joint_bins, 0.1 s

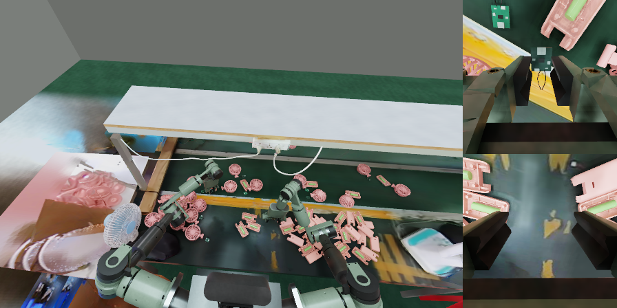R joints 147 -83 -102 -94 39 139 48, 400 -213 107, 0 1 -100, 0 -100 -1, 60. L joints 22 94 -55 -53 -38 105 -80, 595 184 60, 5 3 -100, 51 -86 0, 19. Camera -57 21 1251, 64 3 -77, 8 -100 2

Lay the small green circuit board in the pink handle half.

128 128 128 128 128 128 128 206 120 129 133 150 122 114 165 24
